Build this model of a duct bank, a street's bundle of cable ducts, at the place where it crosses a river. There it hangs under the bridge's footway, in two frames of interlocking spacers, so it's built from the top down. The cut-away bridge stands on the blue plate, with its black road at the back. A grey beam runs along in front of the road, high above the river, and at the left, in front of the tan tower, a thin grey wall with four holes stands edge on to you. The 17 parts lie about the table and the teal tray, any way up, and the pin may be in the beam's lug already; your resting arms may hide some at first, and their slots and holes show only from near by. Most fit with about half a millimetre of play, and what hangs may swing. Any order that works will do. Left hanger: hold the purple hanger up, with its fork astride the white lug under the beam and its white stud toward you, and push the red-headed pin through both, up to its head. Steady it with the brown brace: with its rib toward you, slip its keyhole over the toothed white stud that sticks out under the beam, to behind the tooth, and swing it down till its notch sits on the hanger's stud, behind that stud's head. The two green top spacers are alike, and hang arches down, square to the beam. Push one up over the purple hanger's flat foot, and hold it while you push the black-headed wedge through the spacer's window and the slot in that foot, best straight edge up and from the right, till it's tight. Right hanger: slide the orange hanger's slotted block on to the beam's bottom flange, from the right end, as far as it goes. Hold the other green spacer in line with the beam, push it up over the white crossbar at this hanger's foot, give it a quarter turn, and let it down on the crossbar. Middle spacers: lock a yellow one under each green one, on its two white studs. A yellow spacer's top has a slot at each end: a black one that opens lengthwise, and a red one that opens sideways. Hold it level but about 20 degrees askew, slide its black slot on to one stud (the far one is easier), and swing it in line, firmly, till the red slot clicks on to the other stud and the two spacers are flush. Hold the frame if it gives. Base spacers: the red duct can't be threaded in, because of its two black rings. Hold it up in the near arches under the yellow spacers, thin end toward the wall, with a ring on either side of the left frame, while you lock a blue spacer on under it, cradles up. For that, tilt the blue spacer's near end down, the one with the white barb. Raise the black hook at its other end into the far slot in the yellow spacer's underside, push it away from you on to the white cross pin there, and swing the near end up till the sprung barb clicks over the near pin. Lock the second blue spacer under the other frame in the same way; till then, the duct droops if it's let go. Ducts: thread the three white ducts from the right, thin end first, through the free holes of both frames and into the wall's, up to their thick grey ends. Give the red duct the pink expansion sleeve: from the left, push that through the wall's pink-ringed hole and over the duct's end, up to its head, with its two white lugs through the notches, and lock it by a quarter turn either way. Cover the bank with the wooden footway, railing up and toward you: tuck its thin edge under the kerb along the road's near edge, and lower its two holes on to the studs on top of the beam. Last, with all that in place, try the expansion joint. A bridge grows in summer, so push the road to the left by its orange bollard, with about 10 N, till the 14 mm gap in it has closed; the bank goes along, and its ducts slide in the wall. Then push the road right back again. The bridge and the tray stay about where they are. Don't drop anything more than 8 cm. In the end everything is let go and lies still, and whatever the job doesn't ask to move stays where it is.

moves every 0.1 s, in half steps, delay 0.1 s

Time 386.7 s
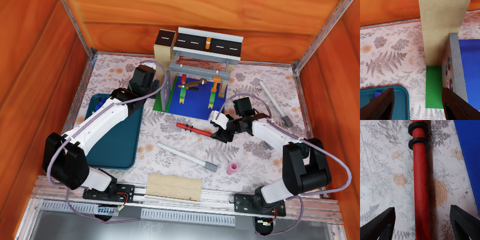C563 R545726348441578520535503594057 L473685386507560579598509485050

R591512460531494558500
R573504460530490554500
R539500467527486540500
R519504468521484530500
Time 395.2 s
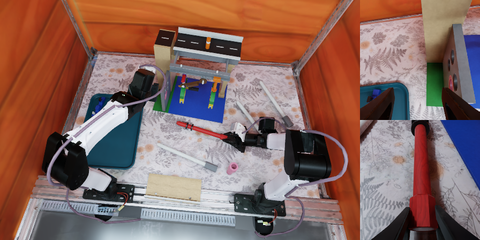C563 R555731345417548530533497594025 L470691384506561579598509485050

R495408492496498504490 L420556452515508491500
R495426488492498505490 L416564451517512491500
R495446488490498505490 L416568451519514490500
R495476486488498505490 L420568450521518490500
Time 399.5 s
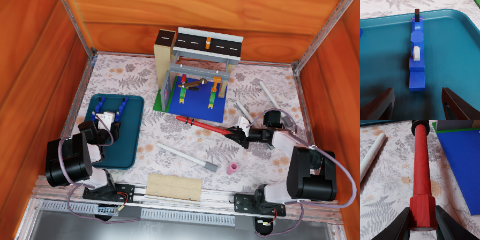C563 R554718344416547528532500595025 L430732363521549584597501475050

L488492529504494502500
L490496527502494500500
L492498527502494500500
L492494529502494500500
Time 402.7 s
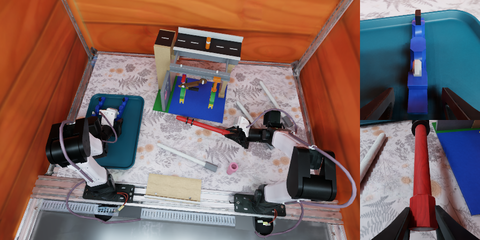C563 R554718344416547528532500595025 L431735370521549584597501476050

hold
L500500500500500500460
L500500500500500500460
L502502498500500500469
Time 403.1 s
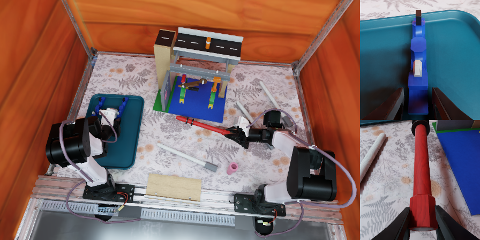C563 R554718344416547528532500595025 L431735370521549585597501476024

L502500500500500500482
L502500498500500500483
L500500498500500500483
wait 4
R521510506500498496490 L502492496498500498490
R541518513499496492490 L502484494
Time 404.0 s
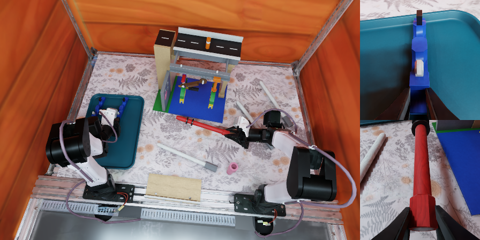C563 R554719344416547528532499595025 L431735370520549585597501476018

R574520526507490487490 L501458492
R599510538517484485490 L502434494
R570502552523482484490 L513430493494500498490
R527502556523480486490 L523440492490500499490
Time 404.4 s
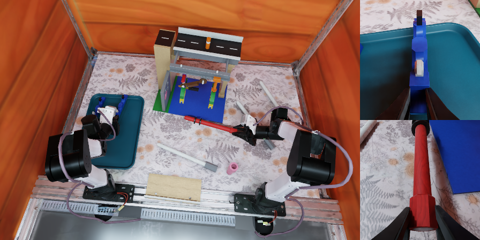C563 R566723350418550528530495595025 L431727370520546586597503476018

R471500569521482488490 L554482472480498500490
R441498591519486488490 L573512454474494500490
R423490611521494492490 L589512439478490502490
R418480625522500496490 L589504429482482503490
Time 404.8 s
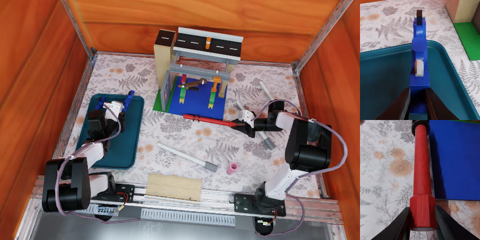C563 R562725359418552524519485597025 L443718368524548584596503471018

R431472614520506500490 L577510415486478505490
R442468603518508503490 L561520411488474505490
R464470579516510503490 L542552404487472507490
R477472562512510501490 L532570401487470509490
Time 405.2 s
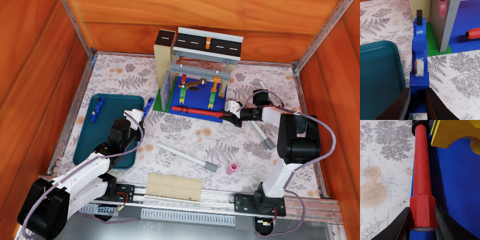C563 R550724370417549525516479596025 L465716355529549582594502466018

R490478547510508499490 L531554417498472506490
R497480538508508499490 L533526437512472499490
R499482534508506499490 L547486488525468490490
R498484530508504497490 L568454527537468481490
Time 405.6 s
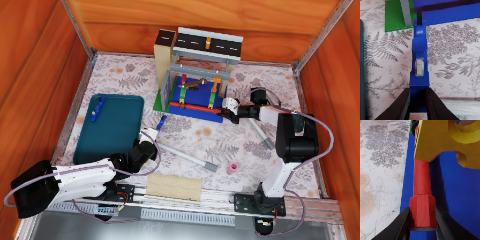C563 R548723373417548528519478596025 L478724339528553580593505464018

R498486528508504497490 L582440566540466477490
R498486528508504497490 L595432583544470470490
R500482520506504498490 L578436572538476469490
R499482508502502498490 L553450554530480475490
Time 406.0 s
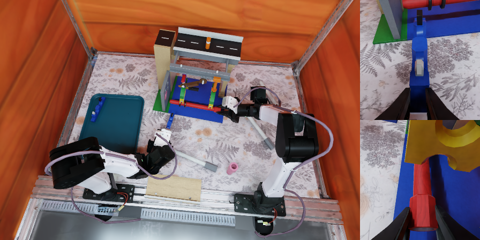C563 R548722376417548529520476595025 L491725345520543588596507474018

R500486500 L523456534523486484490
R500488498 L506466524517488491490
R500488498 L497474514512490497490
R500490496 L493482511508492501490
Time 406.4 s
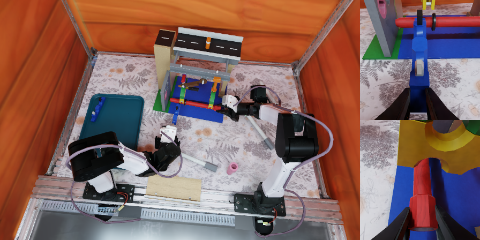C563 R548721377418548530520475595025 L497721349520533592598499479018

R500490496 L493486511506492504490
R500490496 L493488509506494504490
R500490496 L495490508506494504490
R500490498 L496494504
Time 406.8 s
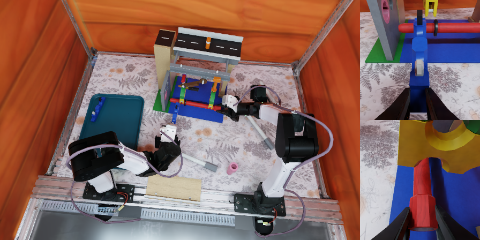C563 R548721376418549530520476595025 L497720350519532593598499480018

R500490498
R500488500
R500490500
R500494500
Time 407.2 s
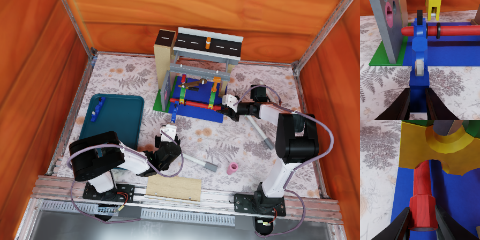C563 R548720376418549530520476595025 L496719351516530594598501482018

hold
hold
hold
R500494500498504496490
R500486502493508491490
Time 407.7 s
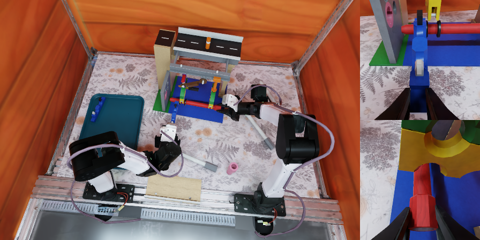C563 R548720376418549530520476595025 L496719351516530594598501482018

R500486502493506493490
R500490502496506494490
R504500502496504498490
R504506498494504498490
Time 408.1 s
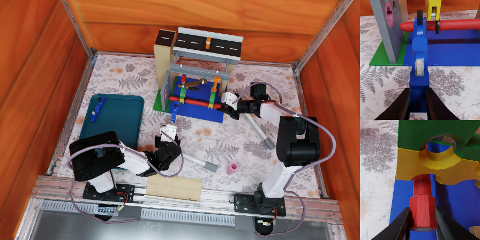C563 R548717377420552531521475595025 L496719351516530594598501482018

R502506498
R502504500
hold
hold
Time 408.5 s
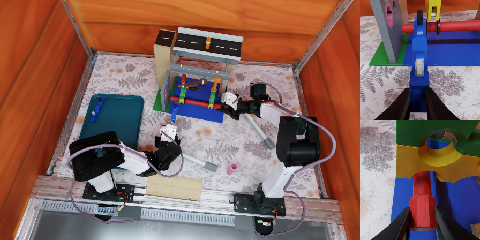C563 R548718376421553531522477595025 L496719351516530594598501482018

hold
hold
hold
R500500500501500492490
R498500502501502482490
